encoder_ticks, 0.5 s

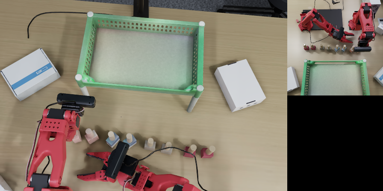R joints -70 41 11 -32 94, 122 145 32, 33 88 -35, 94 -34 4, 53. L joints 1 -3 14 78 1, 194 189 63, 2 0 -100, -100 5 -1, 16. Camera 4 7 831, 36 1 -93, 6 -100 2
1253,2512,2178,1681,3118,53,2057,2009,2207,2940,2055,16

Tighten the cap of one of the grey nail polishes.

1288,1971,2428,2244,2738,54,2059,1925,2182,3041,2058,42
